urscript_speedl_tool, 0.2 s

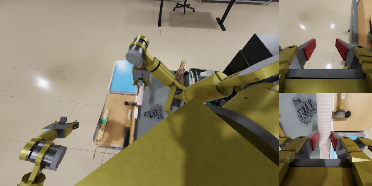R 14 629 489, 2 99 11, -99 1 12, 32. L -409 680 272, -21 79 57, 97 23 3, 53. Base. Head -35 54. Camera 823, 0 81 58, 100 0 0

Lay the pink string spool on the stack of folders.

speedl(in_tool([0.067, 0.072, 0.023, 0.02, -0.05, 0.07]), a=5) # right
rq_move(255) # right
speedl(in_tool([0.000, 0.000, 0.000, 0.00, 0.00, 0.00]), a=5) # left
rq_move(92) # left
set_base([0.000, 0.000, -0.01])
set_head([0.00, 0.00])
